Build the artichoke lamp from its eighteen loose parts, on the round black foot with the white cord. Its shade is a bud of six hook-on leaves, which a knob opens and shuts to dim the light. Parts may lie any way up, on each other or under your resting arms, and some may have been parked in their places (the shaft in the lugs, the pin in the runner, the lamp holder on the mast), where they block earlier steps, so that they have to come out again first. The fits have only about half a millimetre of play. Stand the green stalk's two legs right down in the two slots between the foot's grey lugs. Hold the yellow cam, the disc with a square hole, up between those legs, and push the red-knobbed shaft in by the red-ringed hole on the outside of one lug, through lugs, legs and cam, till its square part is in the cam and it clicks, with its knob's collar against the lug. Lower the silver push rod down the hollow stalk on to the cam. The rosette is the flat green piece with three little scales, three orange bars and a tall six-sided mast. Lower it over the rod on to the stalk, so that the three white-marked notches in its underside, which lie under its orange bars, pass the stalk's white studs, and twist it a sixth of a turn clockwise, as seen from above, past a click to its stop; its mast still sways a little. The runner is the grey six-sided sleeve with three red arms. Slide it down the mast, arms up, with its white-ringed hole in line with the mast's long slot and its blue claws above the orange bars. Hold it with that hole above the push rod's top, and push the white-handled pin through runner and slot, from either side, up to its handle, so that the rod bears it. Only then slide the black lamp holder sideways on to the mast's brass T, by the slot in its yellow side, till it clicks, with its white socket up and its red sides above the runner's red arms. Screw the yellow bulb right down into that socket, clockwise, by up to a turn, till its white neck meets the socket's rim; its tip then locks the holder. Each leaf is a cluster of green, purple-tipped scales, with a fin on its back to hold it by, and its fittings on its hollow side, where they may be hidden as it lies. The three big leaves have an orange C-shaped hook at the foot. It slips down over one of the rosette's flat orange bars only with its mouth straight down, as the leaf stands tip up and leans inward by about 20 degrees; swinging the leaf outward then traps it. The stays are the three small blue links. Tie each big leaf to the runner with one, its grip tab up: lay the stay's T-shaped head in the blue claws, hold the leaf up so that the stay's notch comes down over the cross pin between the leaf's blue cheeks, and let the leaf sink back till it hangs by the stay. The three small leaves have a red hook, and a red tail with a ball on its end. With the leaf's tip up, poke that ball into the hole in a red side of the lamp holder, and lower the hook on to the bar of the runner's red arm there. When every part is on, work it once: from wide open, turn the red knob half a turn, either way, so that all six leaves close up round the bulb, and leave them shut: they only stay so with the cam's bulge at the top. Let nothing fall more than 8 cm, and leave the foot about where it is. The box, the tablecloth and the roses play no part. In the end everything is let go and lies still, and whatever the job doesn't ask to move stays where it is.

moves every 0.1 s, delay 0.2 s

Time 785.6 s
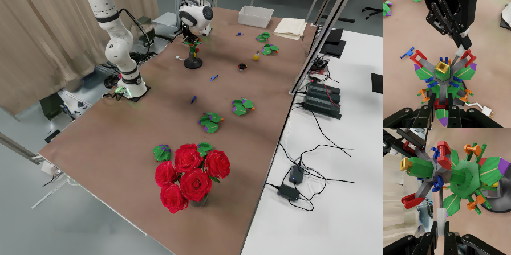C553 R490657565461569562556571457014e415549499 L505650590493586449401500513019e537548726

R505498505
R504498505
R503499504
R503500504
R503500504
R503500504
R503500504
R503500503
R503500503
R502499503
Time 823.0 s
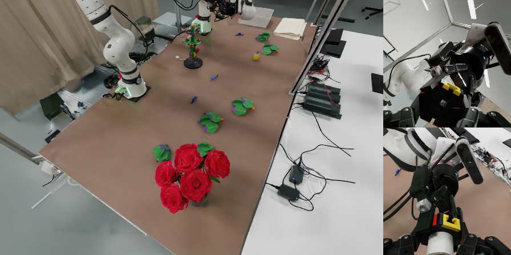C553 R539610571563575521543488410059e391549509 L533606569413467463501424565059e565562689

R499500500500500500460
hold
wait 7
L500500500500499500514
L500500500500499500514
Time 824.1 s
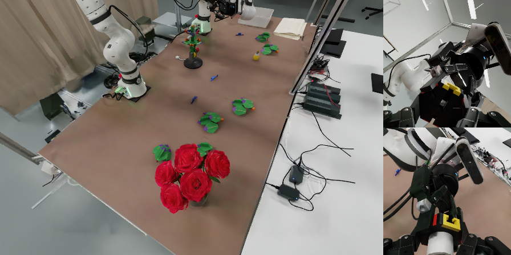C553 R539610571563575521543488410059e391549509 L533606569413467463501424565059e565562689

L500500500500499500514
L500500500500499500508
hold
R500500498
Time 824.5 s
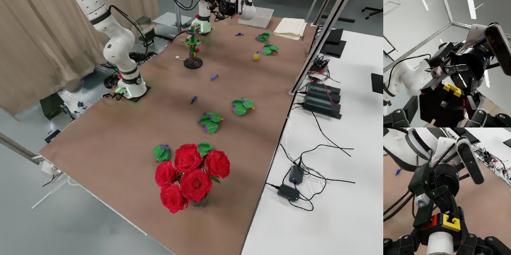C553 R538610572563575521543488411059e391549509 L533606569413467463501424565073e565562689

R500500498
R500500498
R500500498
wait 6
L507503503
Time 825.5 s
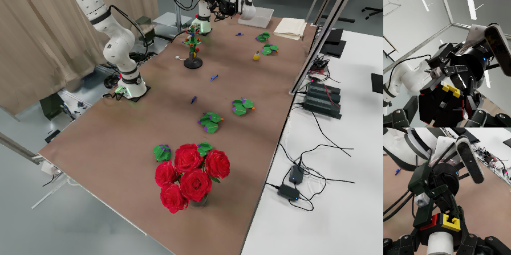C553 R539610572563575521543488410059e391550509 L533606569413467462500424565073e565561689

L515505506
L514505506
L516506509
L515506511
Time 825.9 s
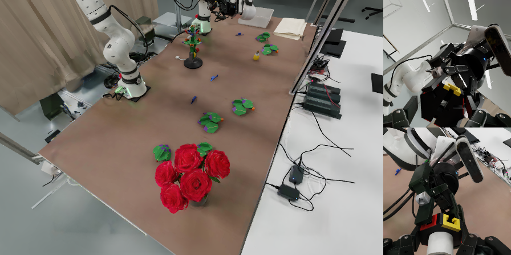C553 R539610572563575521543488410059e391549509 L536607569414468460499424565073e565561690

L514506512499503501500
L511505511499504500500
L509506511499504500500
L508506510499504500500
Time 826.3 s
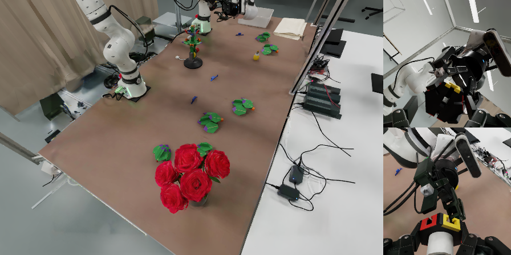C553 R539610571563575520543488410059e391549509 L539608570415468459498424564073e565562690

L509506510499504501500
L509506511499504501500
L510507511499505501500
L509507510499505501500
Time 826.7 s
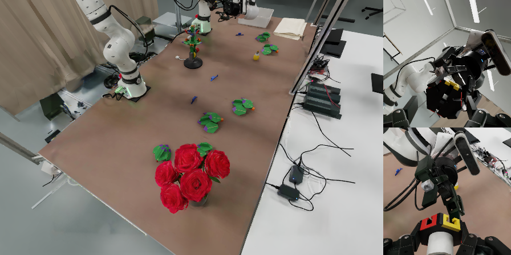C553 R539610571563575520543488410059e391549509 L542609571415468459497423564073e566562691

L507506509499505501500
L505506507499504501500
L503505506499504501500
L502505505499505501500
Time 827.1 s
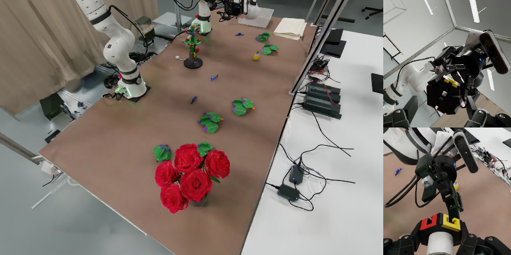C553 R539610571563575520543488410059e391550509 L543609572415469459497423564073e566562691

L502505505499505501500
L502505505499505501500
L502505505499504501500
L502505505499504501500
L503503504499504501500
L503502503498503501500
L503502503498503501500
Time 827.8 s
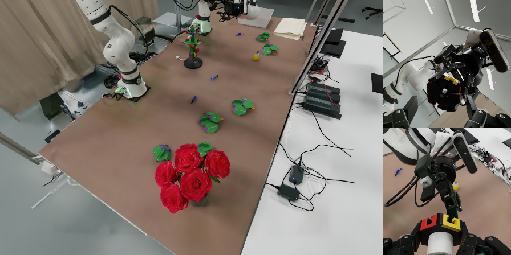C553 R538610571563575520543488410059e391550509 L543610573414469460498423564073e567562691

L503502502499503501500
L503502502499503501500
L503502502499503501500
L503502502499503501500
L503502502499503501500
L503502502499503501500
L504501501
L504500499
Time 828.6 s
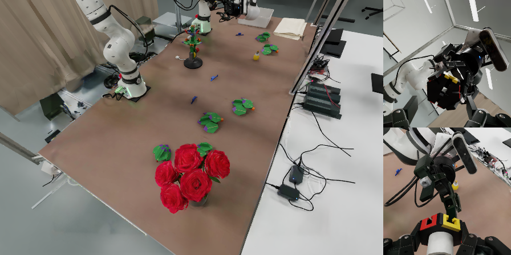C553 R538610571563575521543488410059e391550509 L543610574414468461499423564073e568562690

L502499499
hold
L498499499
L497499500
